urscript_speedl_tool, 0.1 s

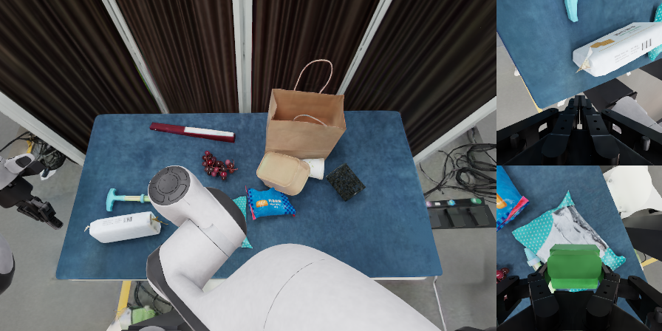R -120 721 145, 2 100 1, -46 2 -89, 59. L -533 723 150, 38 82 -42, 88 -46 -11, 1. Camera 874, -1 91 40, 100 1 0

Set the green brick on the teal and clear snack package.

speedl(in_tool([-0.020, 0.016, 0.100, 0.00, 0.00, 0.00]), a=5) # right
rq_move(196) # right
speedl(in_tool([0.000, 0.000, 0.000, 0.00, 0.00, 0.00]), a=5) # left
rq_move(255) # left
